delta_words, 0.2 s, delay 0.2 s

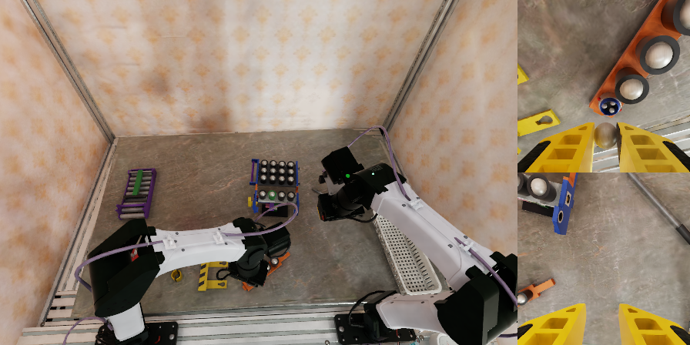R 208 652 386, -5 95 30, 98 -1 19, 24. L -14 778 249, -1 100 -1, 94 0 -35, 17. Camera 833, 1 78 62, 100 -2 0

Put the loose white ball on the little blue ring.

R right 0 close 1 L right 4 down 12 away 1 cw 1 tipright 1 close 17
